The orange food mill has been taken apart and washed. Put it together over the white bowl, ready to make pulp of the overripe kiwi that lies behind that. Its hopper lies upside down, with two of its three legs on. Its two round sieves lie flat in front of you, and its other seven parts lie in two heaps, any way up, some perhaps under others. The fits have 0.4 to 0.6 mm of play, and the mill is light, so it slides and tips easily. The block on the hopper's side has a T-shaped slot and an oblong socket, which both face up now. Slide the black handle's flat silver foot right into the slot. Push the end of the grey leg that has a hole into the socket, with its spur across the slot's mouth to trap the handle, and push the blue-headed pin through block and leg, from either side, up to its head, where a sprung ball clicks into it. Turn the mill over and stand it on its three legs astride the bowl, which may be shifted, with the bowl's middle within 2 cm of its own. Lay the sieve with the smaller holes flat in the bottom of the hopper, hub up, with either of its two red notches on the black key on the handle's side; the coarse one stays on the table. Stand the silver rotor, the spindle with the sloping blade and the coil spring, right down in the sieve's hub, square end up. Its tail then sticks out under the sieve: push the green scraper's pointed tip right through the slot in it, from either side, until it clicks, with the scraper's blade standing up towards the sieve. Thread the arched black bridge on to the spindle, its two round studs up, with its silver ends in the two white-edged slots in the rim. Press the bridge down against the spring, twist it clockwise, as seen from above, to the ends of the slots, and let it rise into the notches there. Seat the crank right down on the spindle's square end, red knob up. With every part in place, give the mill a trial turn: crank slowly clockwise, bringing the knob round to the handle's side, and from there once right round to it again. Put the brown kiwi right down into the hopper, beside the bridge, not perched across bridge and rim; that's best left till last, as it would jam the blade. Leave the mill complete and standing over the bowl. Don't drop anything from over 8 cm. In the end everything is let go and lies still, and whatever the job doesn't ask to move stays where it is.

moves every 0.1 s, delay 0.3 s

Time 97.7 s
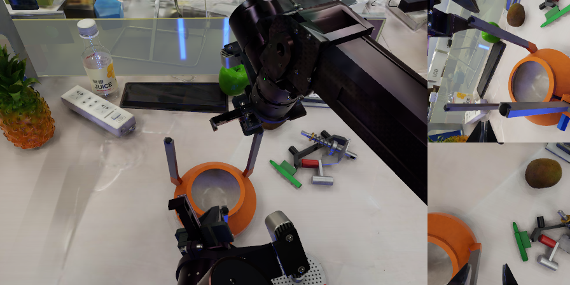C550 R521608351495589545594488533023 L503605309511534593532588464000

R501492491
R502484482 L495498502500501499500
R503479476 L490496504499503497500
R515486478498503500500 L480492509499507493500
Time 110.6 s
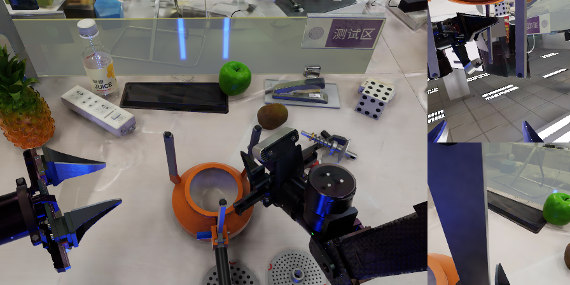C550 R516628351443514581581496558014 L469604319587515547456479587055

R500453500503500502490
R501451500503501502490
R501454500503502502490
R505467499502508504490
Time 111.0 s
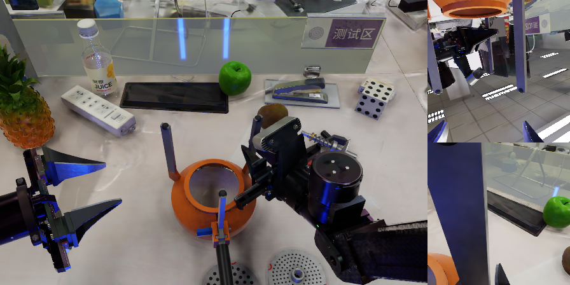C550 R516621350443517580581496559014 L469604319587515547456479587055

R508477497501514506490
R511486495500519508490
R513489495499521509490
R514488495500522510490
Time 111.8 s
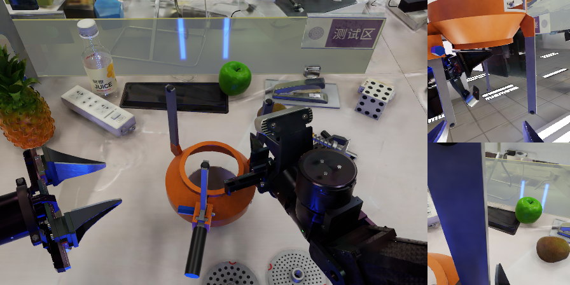C550 R520611346468519593595503532014 L469604319587515547456479587055

R515489494501523510490
R515488495502523511490
R514487495502523511490
R514489495501524511490 L501500500
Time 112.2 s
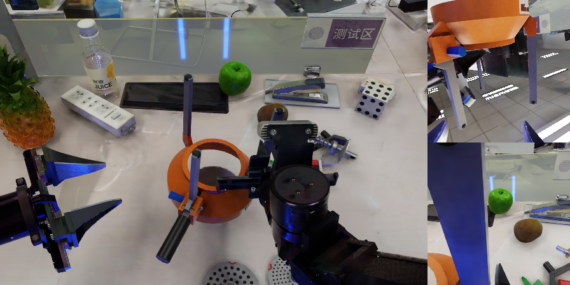C550 R523613342493522597599508506014 L469604319587515547456479587055

R514492494501523510490 L503500500
R511493496502516508490 L503500500
R510493497502514507490 L504501502
R509491498502513508490 L505501504
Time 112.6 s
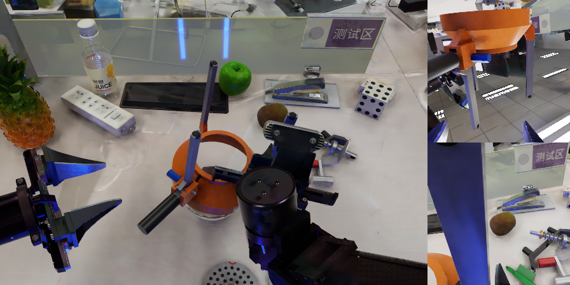C550 R527612340517524596597515479014 L469604319587515547456479587055

R509491497503515508490 L506501506
R508492498503512506490 L505499506
R508493497503513506490 L505498506500500499500
R509492497503514507490 L506499506
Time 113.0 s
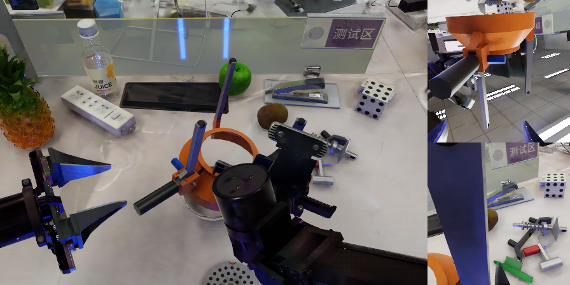C550 R530613338531527591591518464014 L471604319587515546457479588055

R509491498503512506490 L505499505
R507492499504508504490 L502498504
R505491500504505503490 L500498503
R504490502505504503490 L500499503
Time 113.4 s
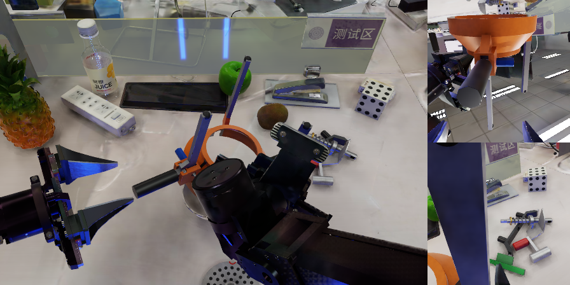C550 R531613336541530586585521452014 L472605320588515546457480588055

R504488502505504503490 L500499503
R503488502505504503490 L500498503
R503490502504503502490 L500498502
R503494501503502501490
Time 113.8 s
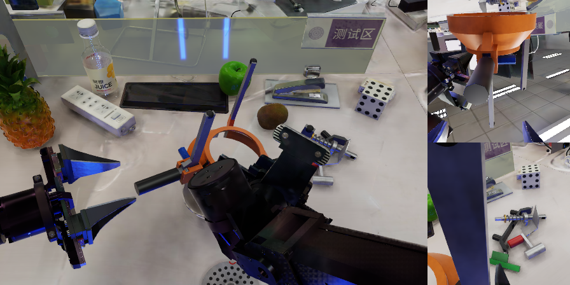C550 R532614336543531585584521450014 L473605320588515546458480588055

R502496501
R501498500
hold
hold
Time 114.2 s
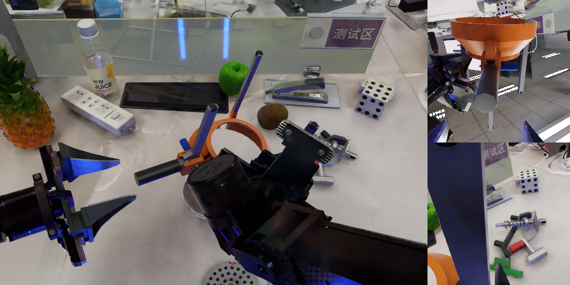C550 R532612336545528585582525448014 L473604321587515546457480588055

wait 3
L503502502501499500500
L506504504
L512505508
L517505511501499501500
L519503512
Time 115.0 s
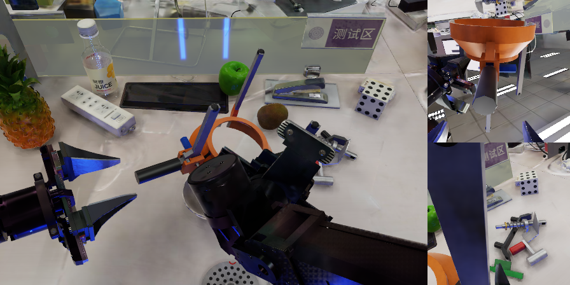C550 R533611336545528585582525448014 L474605322587514547456479587055

L517502511
L512502508
L509501506500499499488
L508501506500499499488
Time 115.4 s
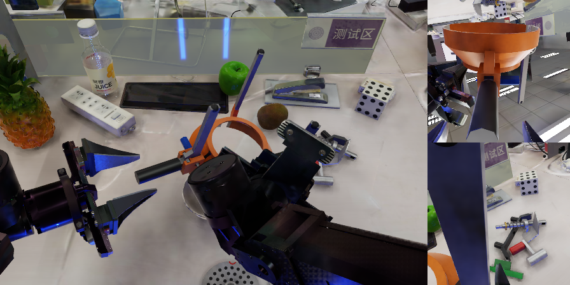C550 R533611336545528585582525448014 L480607325587515547456478587055

L508500505501500500492
L507500504
L504500503
L504501503
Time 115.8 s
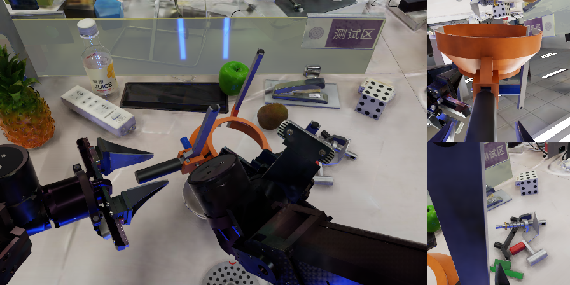C550 R533611336545528585582525448014 L484607328586515548455479587044

L505501503
L506500503
L504500502
L502500501
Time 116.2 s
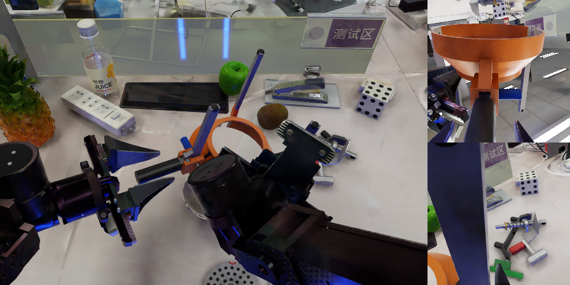C550 R533611336545528585582525448014 L486608329586515548455478587043

L500500501500499500460
L500499501500499500460
L500499500500500500471
L500499500500500500480
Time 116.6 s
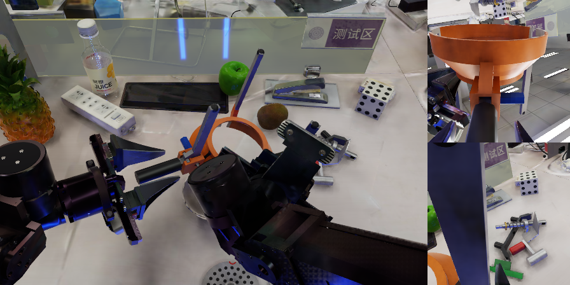C550 R533611336545528585582525448014 L487608330586515548455478587036

L500500500500500500480
L500500499500500500480
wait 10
R500500500500500500520
R500500500500500500520
R500500499500500500516
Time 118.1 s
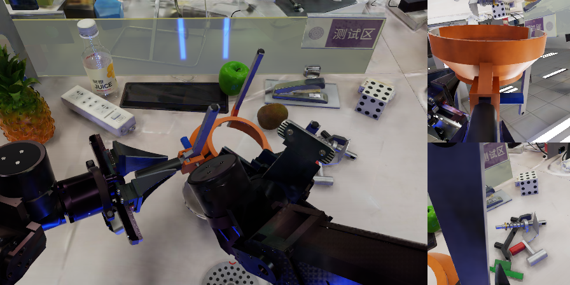C550 R533611336545528585582525448014 L487608330586515549455478587020

R500502499 L501495501
R496500491 L501494501
R492497483 L501495501
R488495475498499499500 L500496501
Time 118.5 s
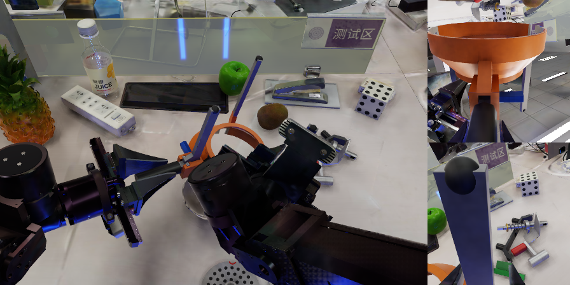C550 R532610336545527585581527448032 L487609329586517548455479587020

R487495472 L500497501
R493505473492498499500 L501498500
R500514476486496499500
R506521480481494500500
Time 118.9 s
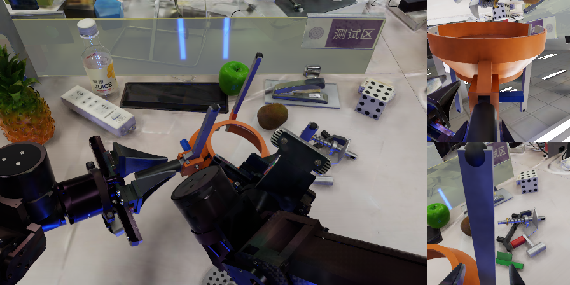C550 R529609330544528585582526449032 L487608330586515549455478587020

R506525482479493501500
R507527482478492502500 L497498501501500501490
R507529481477492502500 L494496502
R505527481478493502500 L485486501506500504490
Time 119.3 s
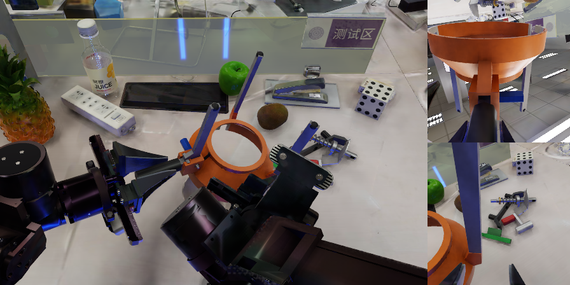C550 R528612322540541582584518450032 L487608330586515549455478587020

R505526481478493502500 L477477502511500507490
R504519485484495501500 L481480501510500506490
R504519485484495502505 L481481500511501507490
R505522484482495502505 L478481499513502509490
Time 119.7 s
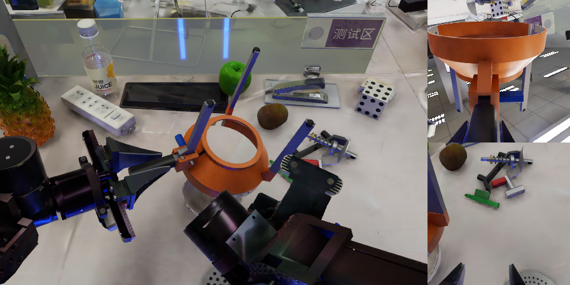C550 R530621316531562572588510453032 L484604330586515549456473586020

R505518486485496502500 L483482499512502508490
R504519484484495503500 L482482500513501509490
R505522482481495504500 L480482500515502510490
R506525479478495505500 L477478500518502511490
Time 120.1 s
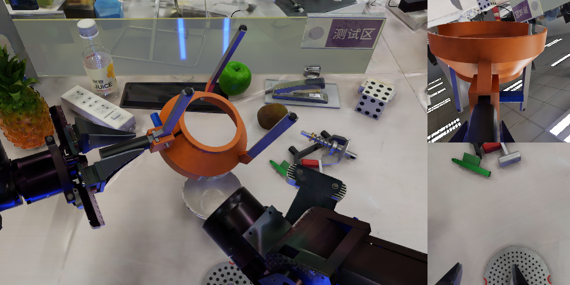C550 R532627311525576560589505455037 L476595331585513551459456580020

R505525478477495506500 L477477500519502512490
R504520482482496505500 L480479498519502512490
R502516486487497503500 L481481498519502512490
R501510491492497501500 L483483499519502512490
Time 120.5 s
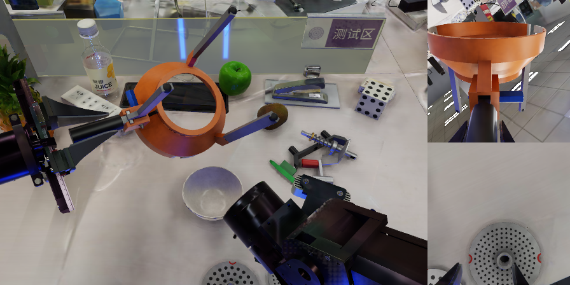C550 R534633306518588544591503458037 L469587332585512552466436569020

R501507493495498500500 L483484499519502512490
R501505495496499500500 L485485498519502512490
R501504495497499500500 L486486498518502512490
R501504496497499499500 L488488498519502512490
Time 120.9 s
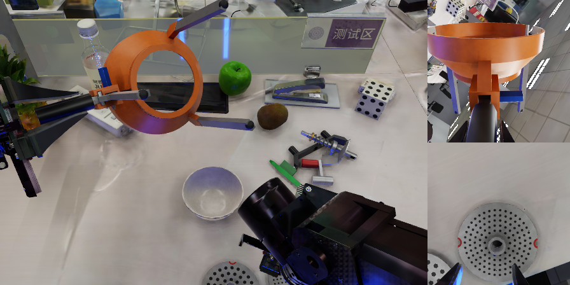C550 R534637303513593533592502460037 L461578332584510553478417552020

R501504496497499499500 L489489499519502512490
R500503497 L490491499519502512490
R500501498 L491491498519501512490
L493494498519501512490
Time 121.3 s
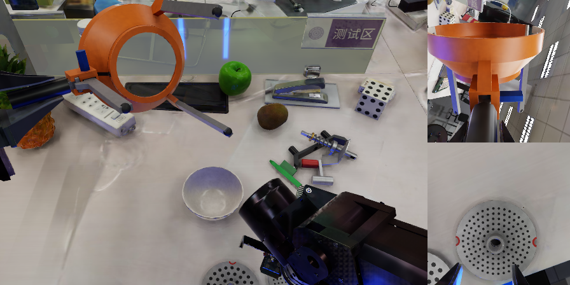C550 R535638302513594532592501460037 L456572332584509554491405530020

L494494498519502512490
L496496498520502512490
L497497498520502511490
L498499498520501511490
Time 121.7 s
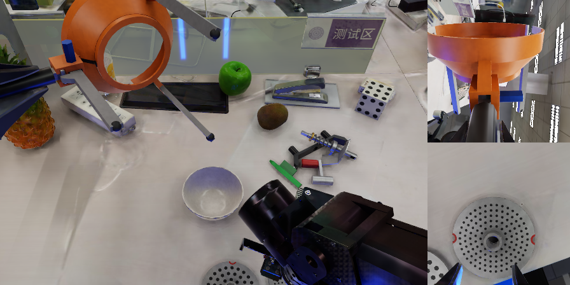C550 R535638301513594531592500461037 L453569332584507554505400506020

L499501498520501512490
L502504498520501512490
L504505498520502512490
L505507497520501511490
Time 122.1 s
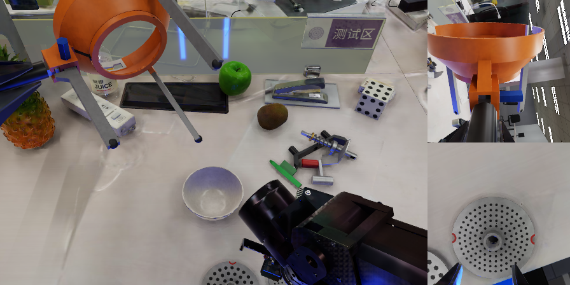C550 R535638301513594530592500461037 L453567331585505553518403481020

L506508497520501511490
L507509498520501511490
L507509499520500512490
L509512499520500512490
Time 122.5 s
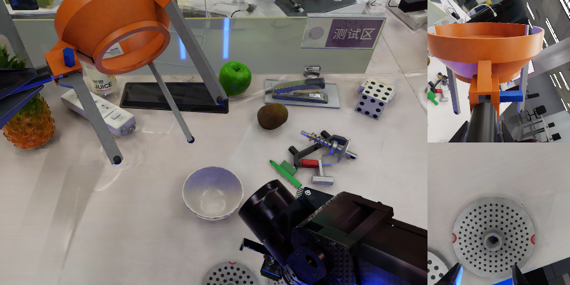C550 R535638301513594530592500461037 L454568330585503552529414457020

L510514499520500511490
L511515500521499511490
L512516500521499511490
L513519500520499511490
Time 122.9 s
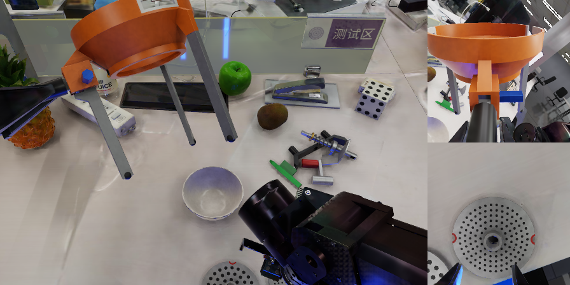C550 R535638301513594530592500461037 L458571328587502549537432437020

L514521500520499511490
L516522500520499512490
L517523500520499512490
L517523500518498510490
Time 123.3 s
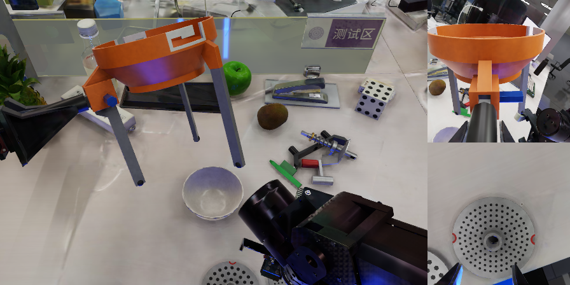C550 R535638301513594530592500461037 L464577326588500547542456421020

L514521501514498508490
L511517502512498506490
L509514502509498505490
L504509502505497503490
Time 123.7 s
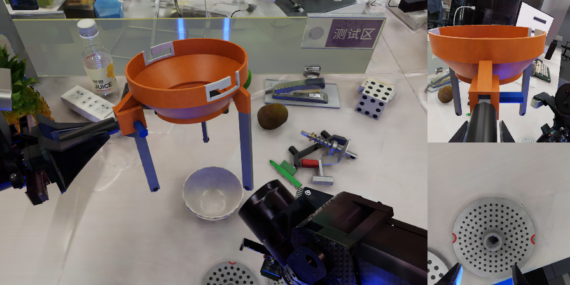C550 R535638301513594530592500461037 L471584324589500545544480412020

L503508502504497503490
L503509502503498503490
L504510502503498503490
L504511502503498502490
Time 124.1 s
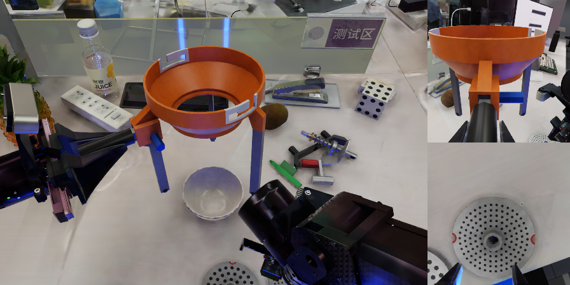C550 R535638301513594530592500461037 L475588324589500545545492411020

L504510502503498502490
L503510502503498502490
L501507502502498502490
L500506502
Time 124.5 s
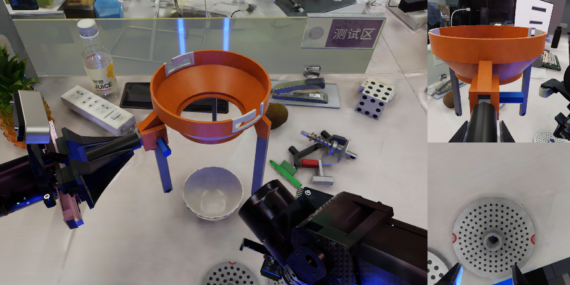C550 R535638301513594530592500461037 L477590324589500545545497411020

L499505503
L499505503
L499505503
L498504503
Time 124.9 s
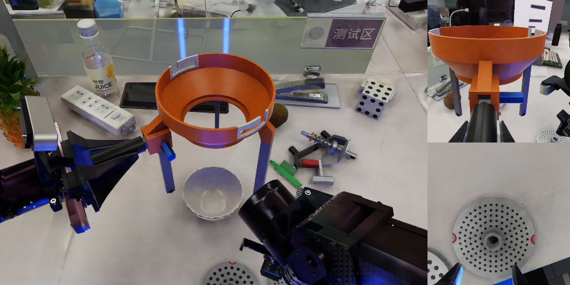C550 R535638301513594530592500461037 L478591323590500545545500410020

L499504502
L500503500
L500502500
hold
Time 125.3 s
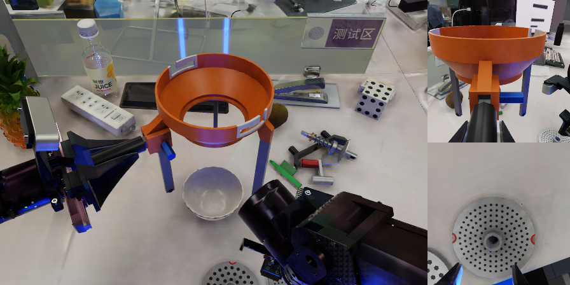C550 R535638301513594530592500461037 L477592324589500546546500411020

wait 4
R501506501 L499503500
R502511503 L498507501
R504521505500499500500 L498513500501500499490
R504526506 L499516499502500498490
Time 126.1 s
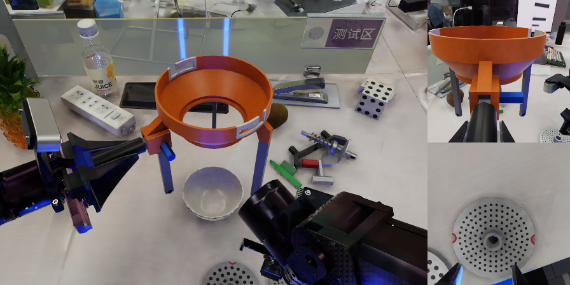C550 R535638301513594530592500461037 L477593324589501546546500411020

R502523505 L499517499503500498490
R500518505501499500500 L499517499503500498490
R500512504 L499518499503500498490
R501509502 L499520499
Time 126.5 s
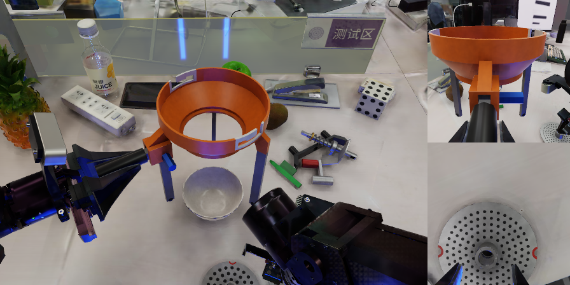C550 R536646302513595530592499461037 L477599324589500547547500411020

R501505501 L499521500
R501503501 L499521500
R501501500500500500463 L499521499
R501501500500500500463 L499521499
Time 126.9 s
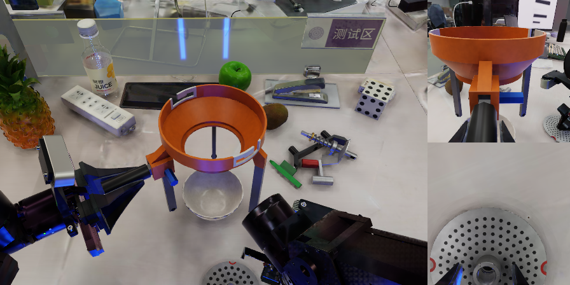C550 R536650303513594530592500462037 L477608324588499547547501412020

R501501500500499500477 L499516499
R501500500500499500480 L499512499
R500493500500500500480 L499508500
R499486499500500500480 L499507499
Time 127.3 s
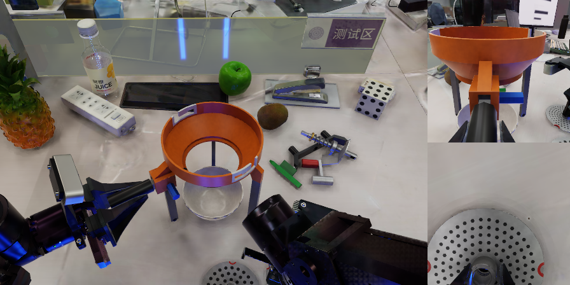C550 R536650304513594530592500462020 L477617324588498547547501412020

R500472497500498500490 L499505499
R500462496501497500490 L500503499
R500469496 L500502499
R501470494500495498490
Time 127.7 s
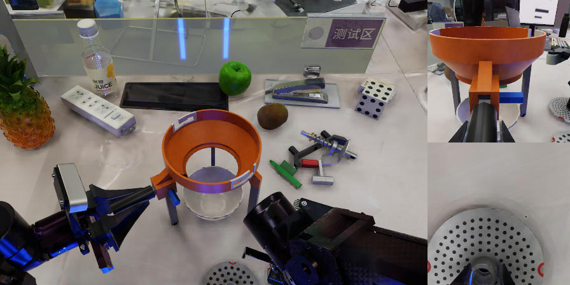C550 R536647303513595530593499463020 L477621324588498547547501412020

R501466492500493498490
R500459492501491498490
R500473495500494498490
R499474496500493498490
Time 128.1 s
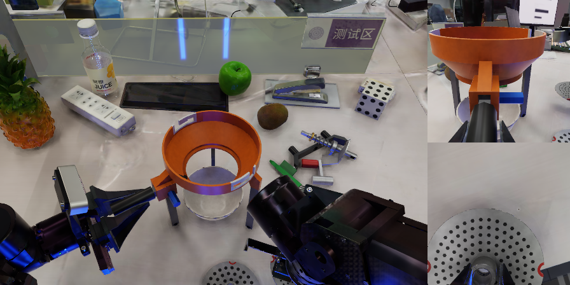C550 R536636302512594531594499466020 L477621324588497547547502412020

R498468498500491498490
R495459498501488498490
R497472498501491498490
R495474500501491497490
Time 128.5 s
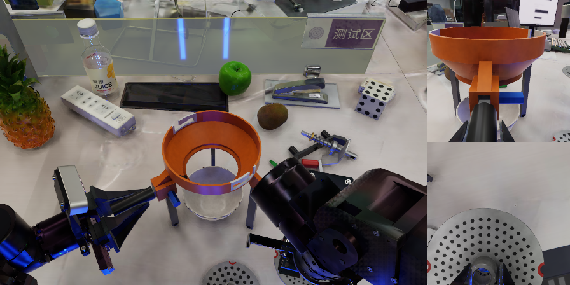C550 R536624300510594532597498475020 L477621324588497547547502412020

R492468504501489497490
R489461507502486497490
R487466510501485496490
R484471514501484496490
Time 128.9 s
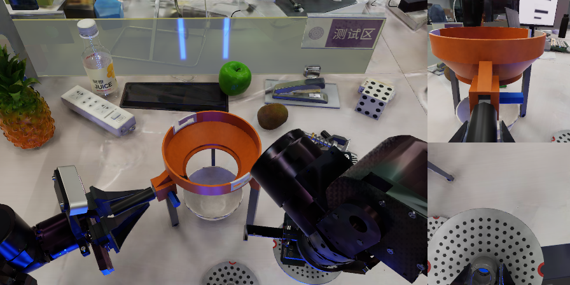C550 R533613301508594534599497487020 L477621324588497547547502412020

R484476515501485496490
R482481519502485496490
R479486524502485496490
R478489526502485497490
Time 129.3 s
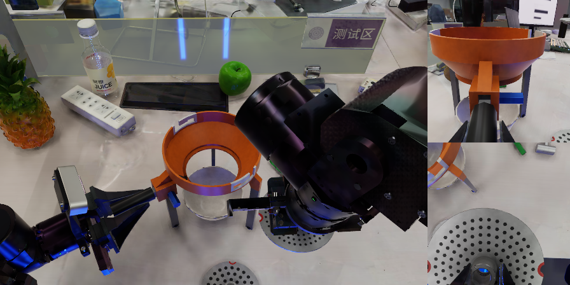C550 R528600306504593537600494504020 L477621324588497547547502412020

R478493527502486497490
R478497529502487497490
R477500530502488497490
R485500519502492498490
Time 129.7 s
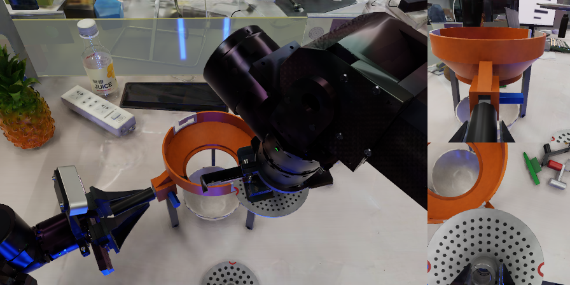C550 R520596315501592539597489522020 L477621324588497547547502412020

R486501519502492499490
R482503525503492499490
R477507531503491498490
R484504520502493499490
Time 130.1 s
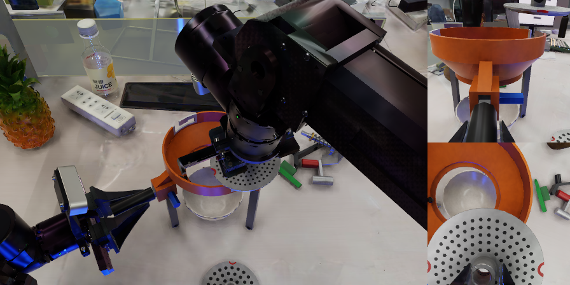C550 R513597325499592540593486534020 L477621324588497547547502412020

R488507516501495499490
R489510517501495500490
R489513517500496500490
R493513510499497500490
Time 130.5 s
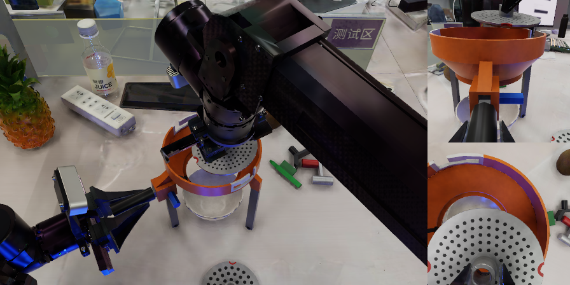C550 R506601334497591541589483542020 L477621324588497547547502412020

R496510504
R498510502499499501490
R498506502
R498501502
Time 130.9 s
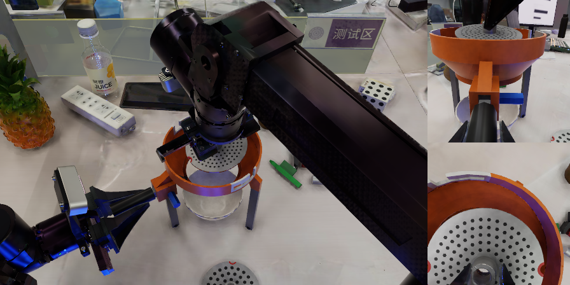C550 R504607338497592539587483546020 L477621324588497547547502412020

R498501501501500502490
R498498501501500502490
R498498502
R499500501500500502490
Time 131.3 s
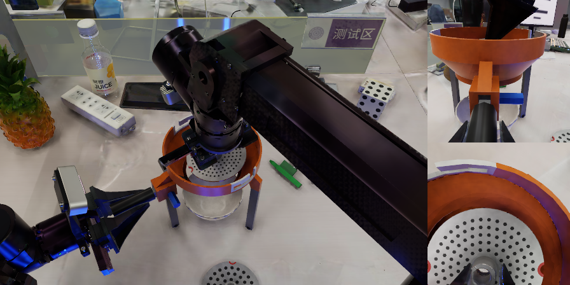C550 R504612338498593536587484547020 L477621324588497547547502412020

R499500501
R498497501
R498495502
R498494502
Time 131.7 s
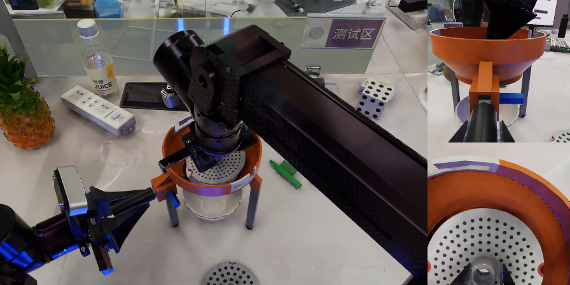C550 R503614338497594535587485547020 L477621324588497547547502412020

R498495501
R498495501
R499495501
R499496500
R499496500
